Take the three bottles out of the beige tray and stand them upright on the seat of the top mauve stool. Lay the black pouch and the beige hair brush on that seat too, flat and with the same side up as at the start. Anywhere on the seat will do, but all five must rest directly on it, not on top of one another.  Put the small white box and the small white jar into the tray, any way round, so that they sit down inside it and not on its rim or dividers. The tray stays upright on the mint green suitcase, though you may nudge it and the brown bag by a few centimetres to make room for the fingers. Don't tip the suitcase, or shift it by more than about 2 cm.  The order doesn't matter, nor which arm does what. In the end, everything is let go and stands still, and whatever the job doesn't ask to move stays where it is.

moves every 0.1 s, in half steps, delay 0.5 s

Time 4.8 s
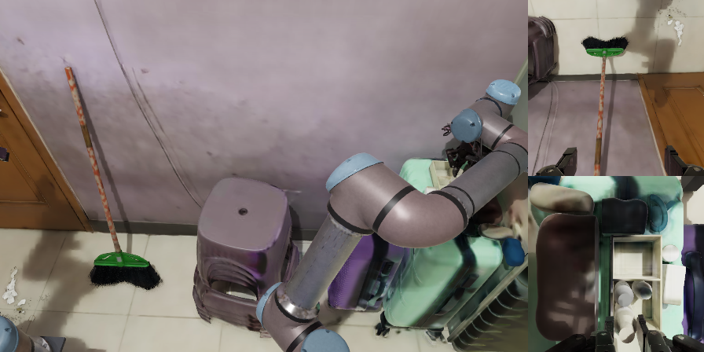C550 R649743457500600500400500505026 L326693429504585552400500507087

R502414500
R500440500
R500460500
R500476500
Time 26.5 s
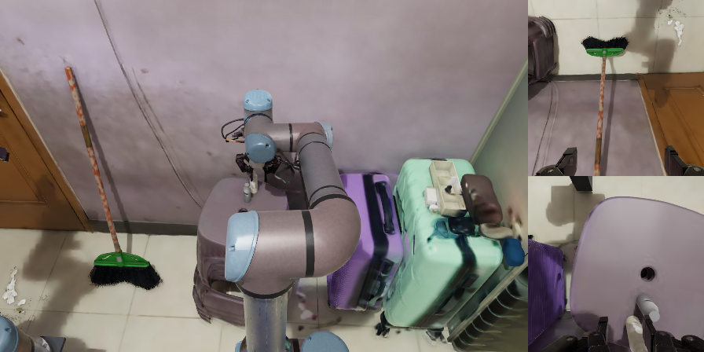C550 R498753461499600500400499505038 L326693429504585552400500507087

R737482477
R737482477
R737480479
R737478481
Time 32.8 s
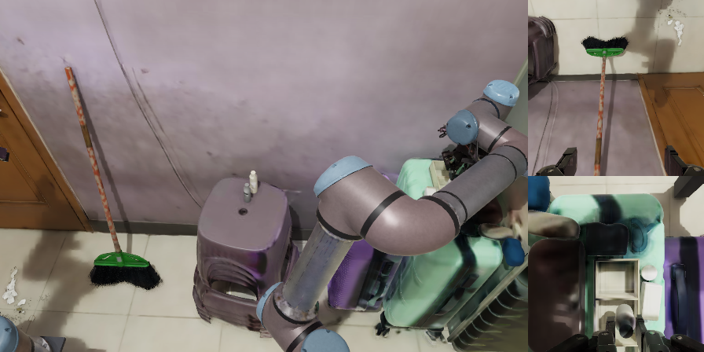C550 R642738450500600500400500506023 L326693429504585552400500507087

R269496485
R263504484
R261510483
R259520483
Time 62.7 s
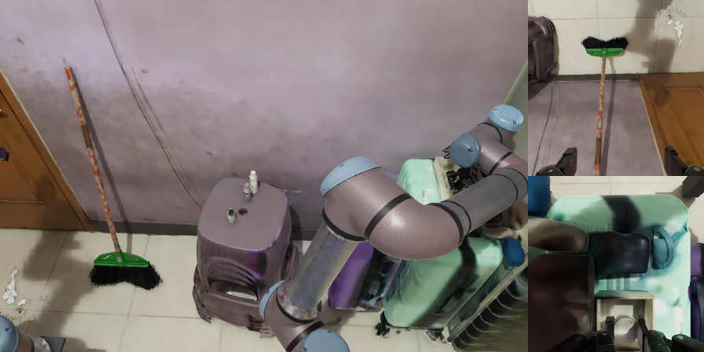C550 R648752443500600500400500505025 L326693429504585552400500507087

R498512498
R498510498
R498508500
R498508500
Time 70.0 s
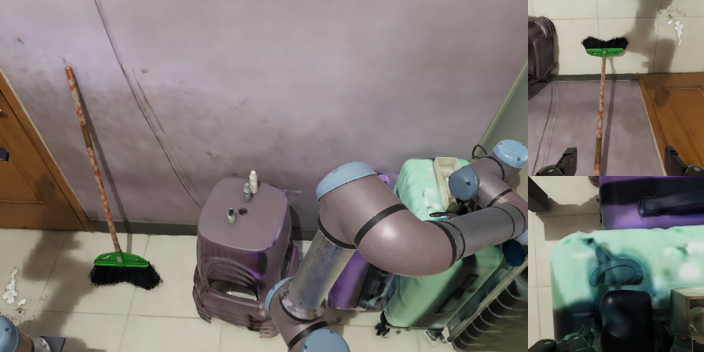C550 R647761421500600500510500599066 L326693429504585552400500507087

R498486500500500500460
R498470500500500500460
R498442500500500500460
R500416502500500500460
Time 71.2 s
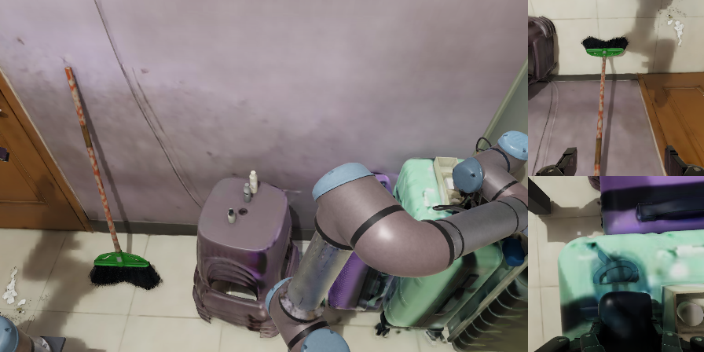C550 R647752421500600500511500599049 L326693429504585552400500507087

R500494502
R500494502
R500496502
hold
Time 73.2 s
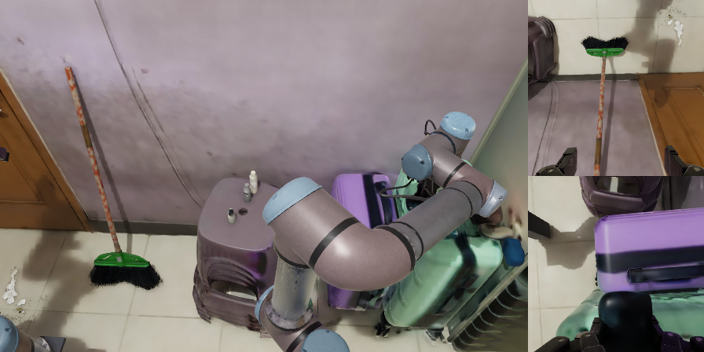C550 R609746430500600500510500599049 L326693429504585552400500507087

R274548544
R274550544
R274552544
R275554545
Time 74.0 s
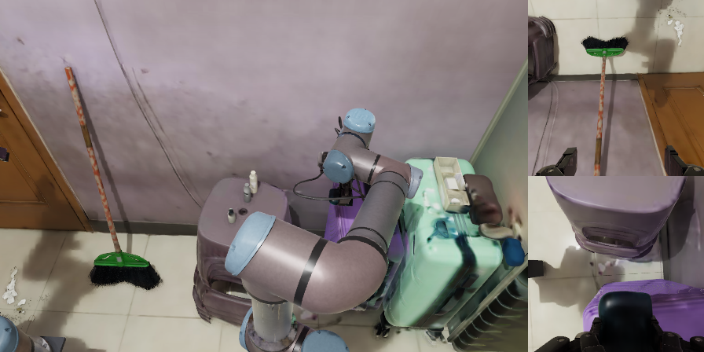C550 R554753442500600500510500599049 L326693429504585552400500507087

R331580533
R378590525
R418596516
R451584509
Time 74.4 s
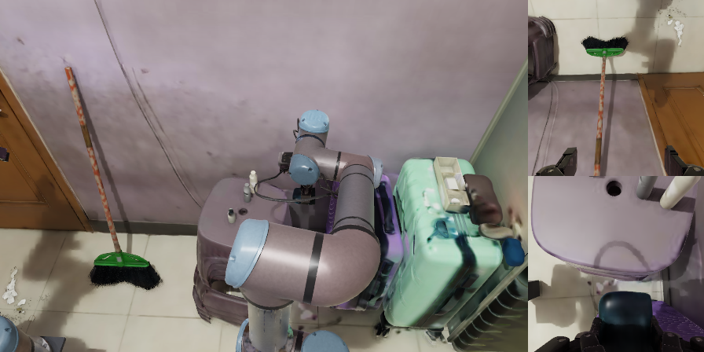C550 R524760448500600500510500599049 L326693429504585552400500507087

R474574502
R485554499
R494538499
R498526498
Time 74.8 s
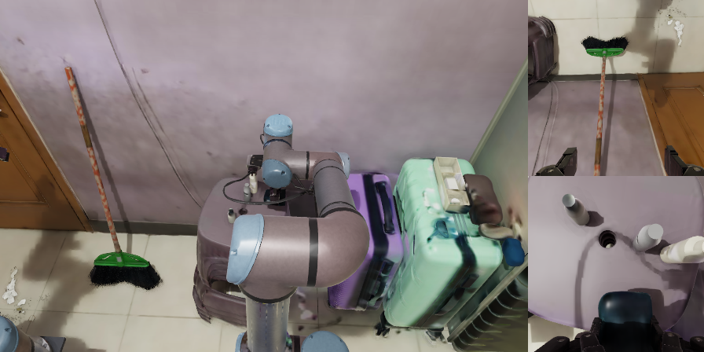C550 R505769453500600500510500599049 L326693429504585552400500507087

R498516498
R500510498
R500508498
R500506498
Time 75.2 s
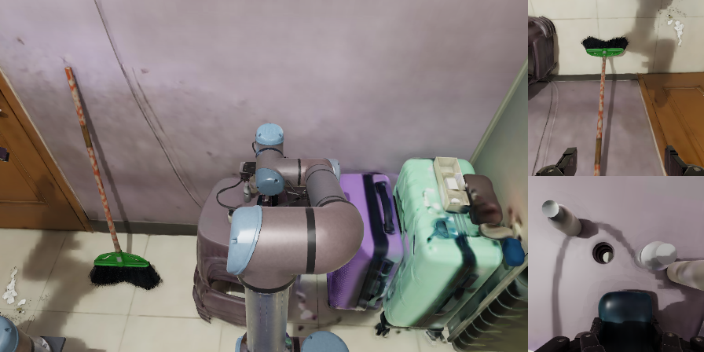C550 R502777453500600500510500599049 L326693429504585552400500507087

R500506498
R500504498
R500504498
R500504498
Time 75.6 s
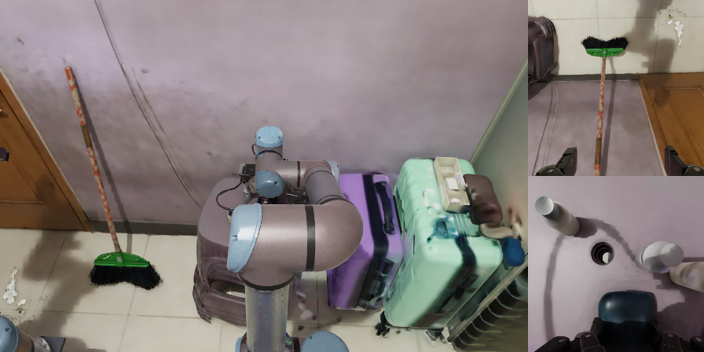C550 R502779453500600500510500599049 L326693429504585552400500507087

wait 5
R500500500500500500517
R500500500500500500517
R500498500500500500517
R500498500500500500517
R500498500500500500514
hold
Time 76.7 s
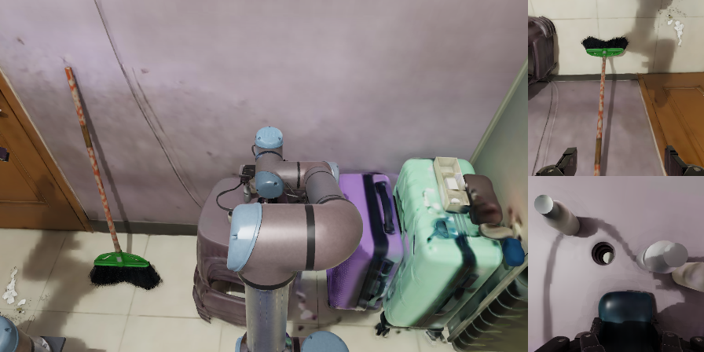C550 R502779453500600500511500599049 L326693429504585552400500507087

hold
hold
hold
hold
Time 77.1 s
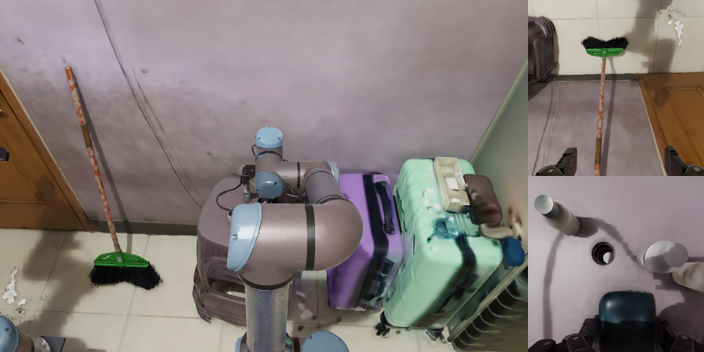C550 R502779453500600500511500599066 L326693429504585552400500507087

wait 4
R500486500
R500470500
R516442497
R531420493
R578416483499502496491
R621418473498504492491
R662430462497504488482
R693440456497506486483
R710450450497506484482
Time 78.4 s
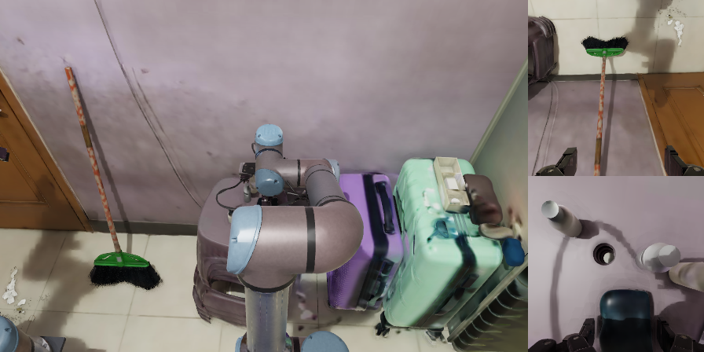C550 R502776453500600500511500599066 L326693429504585552400500507087

R719454446497508484483
R723456445496508482482
R725458442496508482483
R725458442496508482481
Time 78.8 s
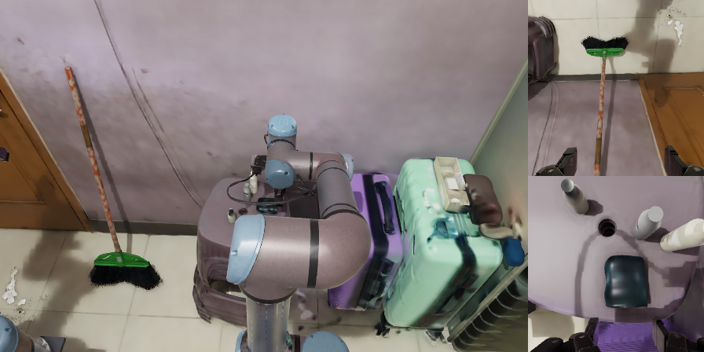C550 R518765450503600500512500599057 L326693429504585552400500507087

R727458442497508484483
R727458442497506484482
R727458444495506485482
R727456444497506484485
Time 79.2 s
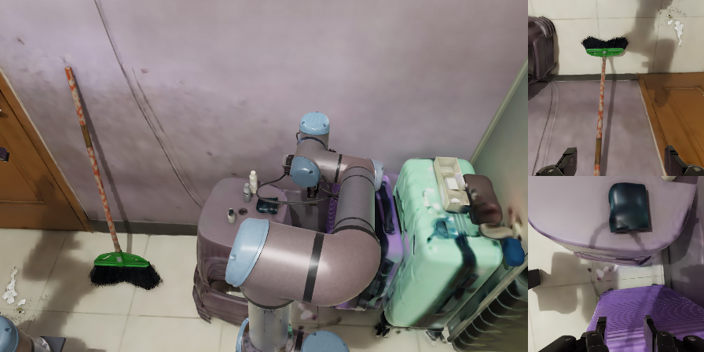C550 R541759445509600499515500599040 L326693429504585552400500507087

R728454446496508482486
R728454446496508482493
R728456446496508482494
R730458445496508482500
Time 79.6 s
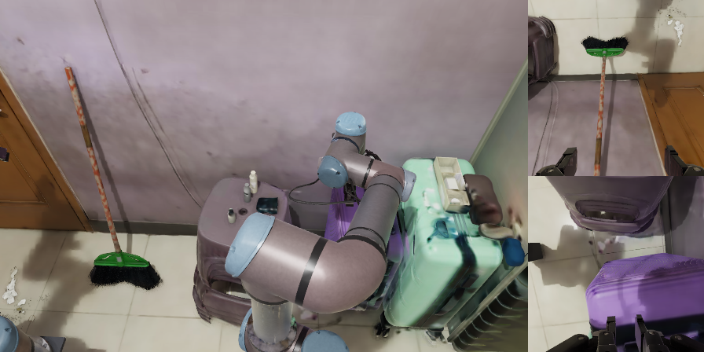C550 R568754438516599497518500598023 L326693429504585552400500507087

R730460445496508480500
R732466445496508482500
R732472445497508484500
R731482443496506491500
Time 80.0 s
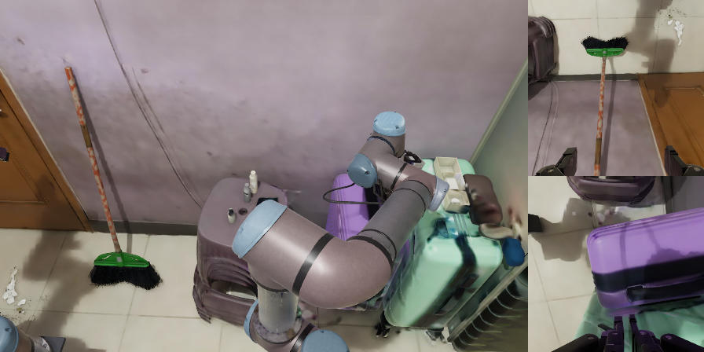C550 R595748432523597495521500598008 L326693429504585552400500507087

R729490443497504495500
R708500448
R687506455
R646510464
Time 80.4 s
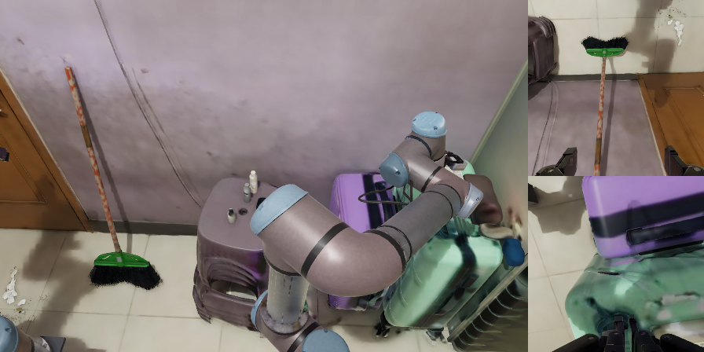C550 R623743426530595493524499597008 L326693429504585552400500507087

R613510473
R576510481
R548508487
R529506492
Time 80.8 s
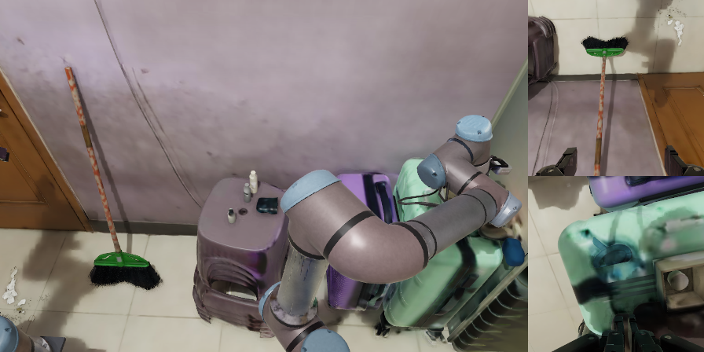C550 R653741419533594491526500597008 L326693429504585552400500507087

R515506495
R510504498
R506504499
R504504499
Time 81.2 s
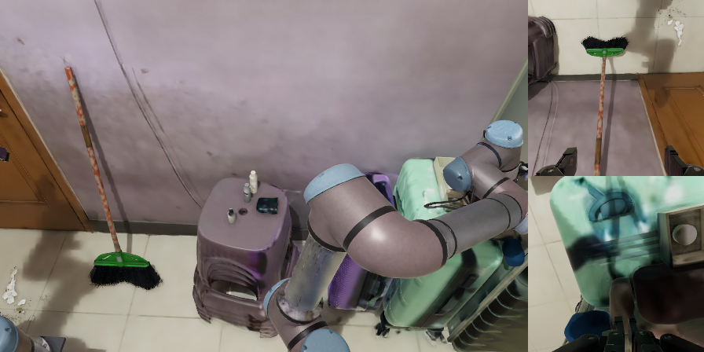C550 R664742416533594491526500597008 L326693429504585552400500507087

R502504500
R502504500
R502504500
hold
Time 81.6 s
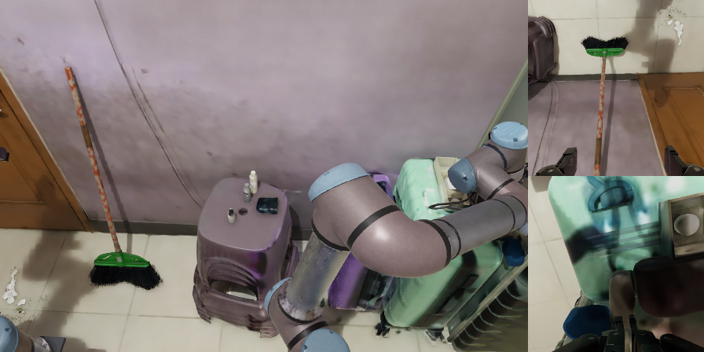C550 R667742416533594491526500597008 L326693429504585552400500507087

hold
hold
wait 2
R500512498
R502524498
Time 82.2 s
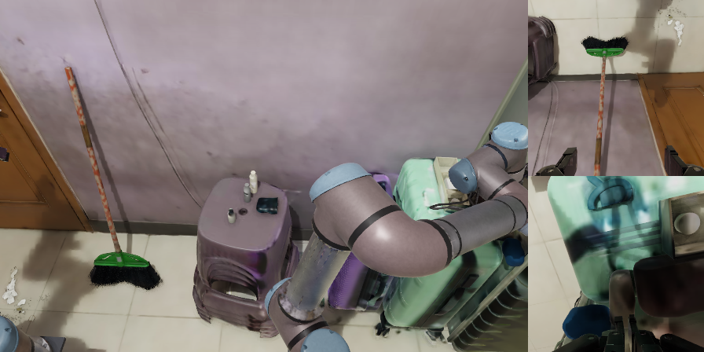C550 R667743416533594491526500597008 L326693429504585552400500507087

R502542498
R500558498
R500558498
R500556498
R498544498
R498532498
R498522498500500500516
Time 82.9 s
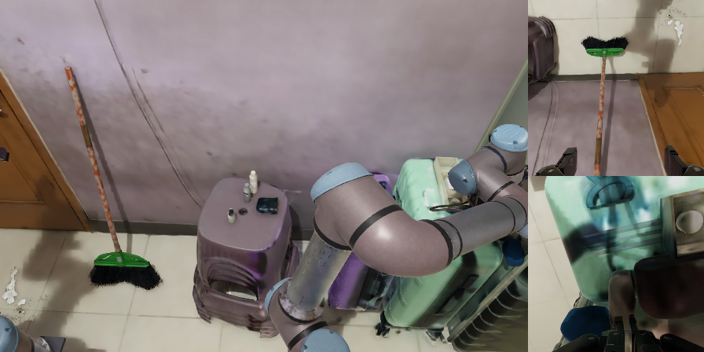C550 R668745416533594491526500597008 L326693429504585552400500507087

R498514498500500500516
R498510498500500500532
R498510500500500500532
R498510500500500500529
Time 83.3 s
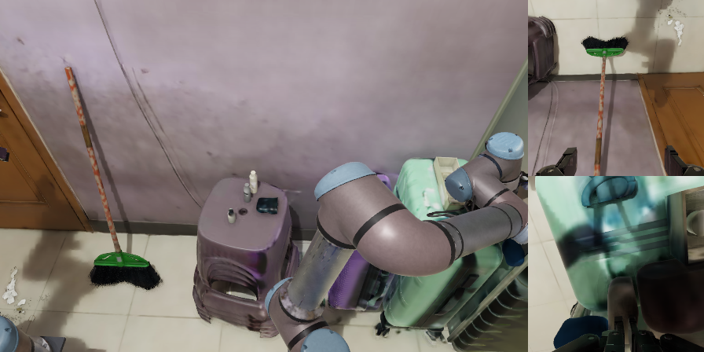C550 R668752416533594491526500597008 L326693429504585552400500507087

R498510500500500500526
R498510500500500500513
R498510498500500500510
R498516498
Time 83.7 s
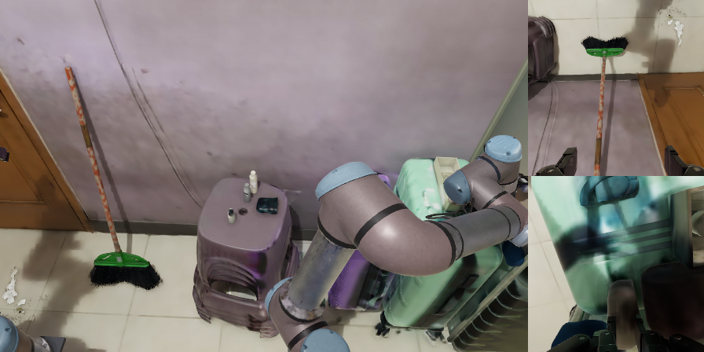C550 R668753415533594491526500597024 L326693429504585552400500507087

R498524498
R498530498
R498532498
R498528500
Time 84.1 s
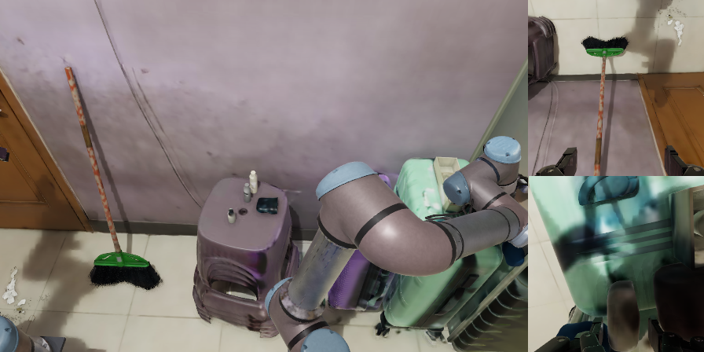C550 R668754415533594491526500597050 L326693429504585552400500507087

R498522500
R498516500
R498510498
R496508499498500502460
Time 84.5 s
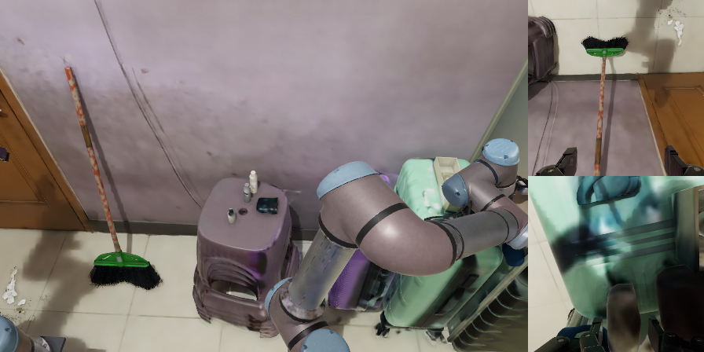C550 R668756415533594492526499597050 L326693429504585552400500507087

R496506499498500502460
R496504499498500502460
R496502499
R498490500500500500465
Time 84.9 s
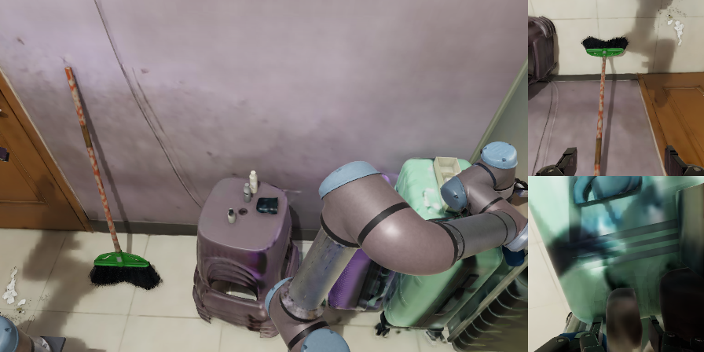C550 R668758416534594492526499597050 L326693429504585552400500507087

R498478500500500500466
R498458500500500500466
R498440500500500500466
R498438500
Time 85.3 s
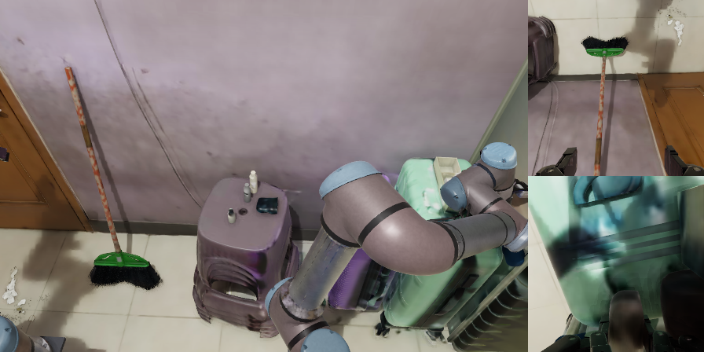C550 R668759415533594491526500597034 L326693429504585552400500507087

R498444500
R498458500
R498470500
R498480500
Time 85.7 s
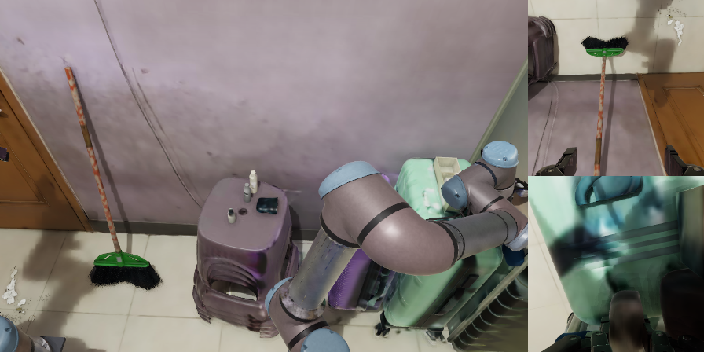C550 R668757415533594491526500597034 L326693429504585552400500507087

R498486500
R498492500
R498494500
R498496500
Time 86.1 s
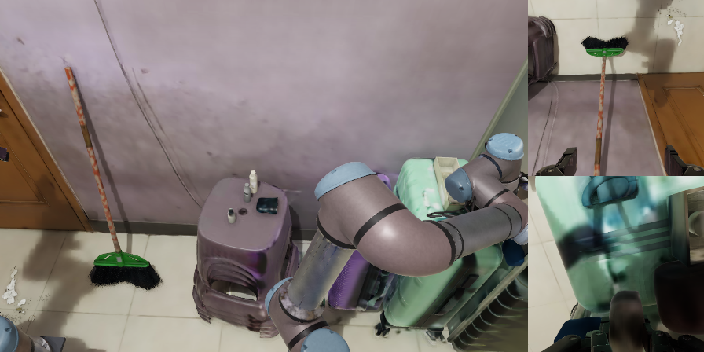C550 R668750415533594491526500597034 L326693429504585552400500507087

hold
hold
hold
hold
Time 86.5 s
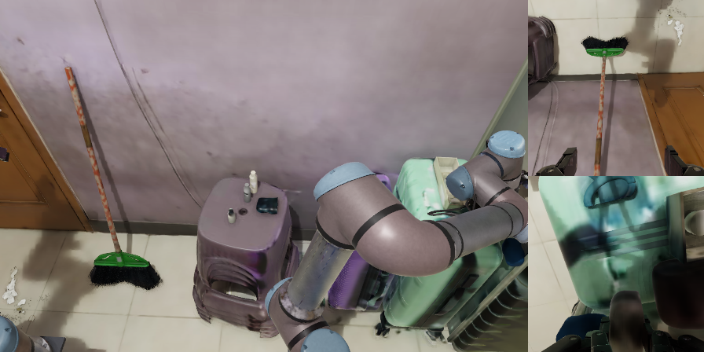C550 R668749415533594491526500597034 L326693429504585552400500507087

R484498501
R470498503
R424494507
R383492509
R339488513
R308486513
R288488516
R276490516
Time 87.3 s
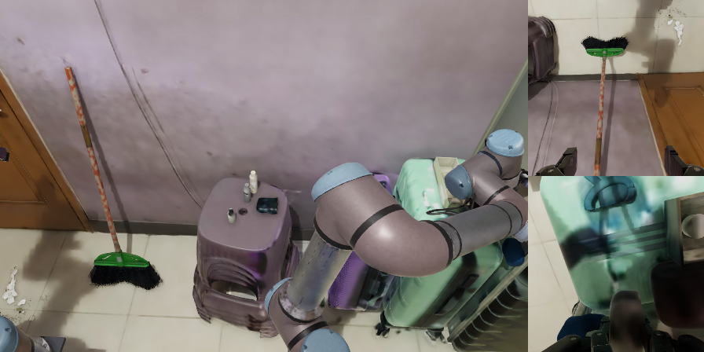C550 R666748416533594491526500597033 L326693429504585552400500507087

R270496516
R266500517
R266506515
R266510515
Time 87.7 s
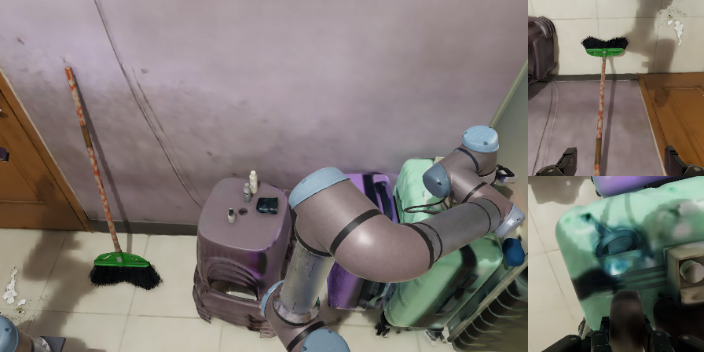C550 R649746418533594491526500597033 L326693429504585552400500507087

R266516515
R266520515
R266526517
R268532516
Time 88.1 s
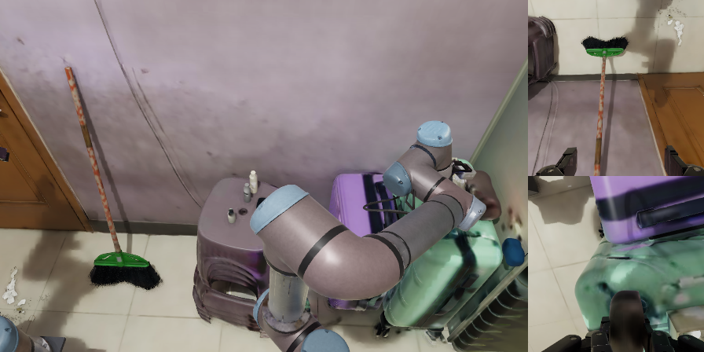C550 R618745421533594491526500597033 L326693429504585552400500507087

R268536516
R268538514
R268540514
R268540514
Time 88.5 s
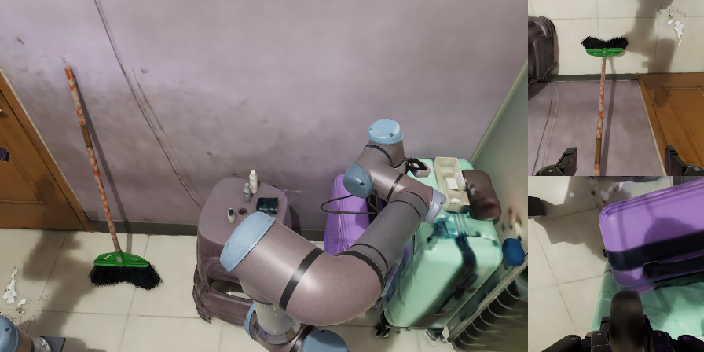C550 R593746423533594491526500597033 L326693429504585552400500507087

R268542514
R270542516
R270538518
R268540518
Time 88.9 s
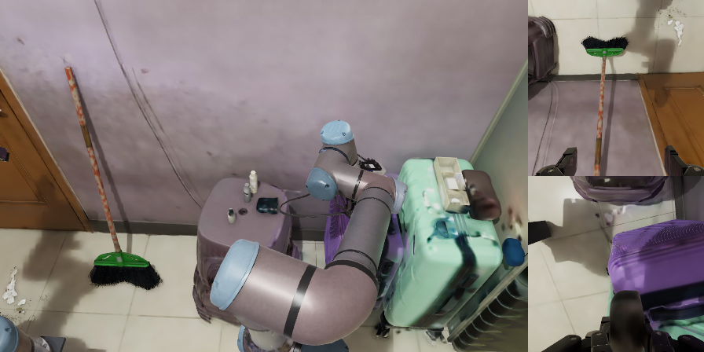C550 R565750425533594492526500597033 L326693429504585552400500507087

R270540518
R270540516
R298556514
R324570512
